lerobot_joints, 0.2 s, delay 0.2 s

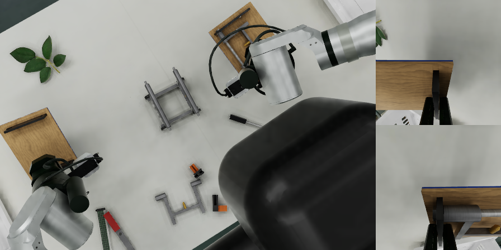R joints -57 -56 75 -105 -35 76 -106, 317 -251 101, 22 -25 -94, 98 7 21, 5. L joints -45 65 -67 -96 17 42 107, 384 308 88, 51 3 -86, -86 10 -50, 5. Camera 156 80 1167, 13 -9 -99, -56 -83 0
{"right_j1.pos": -57.4, "right_j2.pos": -56.4, "right_j3.pos": 74.6, "right_j4.pos": -105.3, "right_j5.pos": -34.8, "right_j6.pos": 76.4, "right_j7.pos": -105.8, "right_grip.pos": 6, "left_j1.pos": -44.6, "left_j2.pos": 65.5, "left_j3.pos": -67.2, "left_j4.pos": -96.3, "left_j5.pos": 16.8, "left_j6.pos": 41.9, "left_j7.pos": 106.8, "left_grip.pos": 6}

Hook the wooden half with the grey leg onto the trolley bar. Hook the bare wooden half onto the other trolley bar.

{"right_j1.pos": -56.2, "right_j2.pos": -58.7, "right_j3.pos": 72.8, "right_j4.pos": -109.0, "right_j5.pos": -33.0, "right_j6.pos": 73.4, "right_j7.pos": -102.9, "right_grip.pos": 0, "left_j1.pos": -39.6, "left_j2.pos": 66.5, "left_j3.pos": -62.8, "left_j4.pos": -96.9, "left_j5.pos": 11.6, "left_j6.pos": 32.1, "left_j7.pos": 101.5, "left_grip.pos": 0}
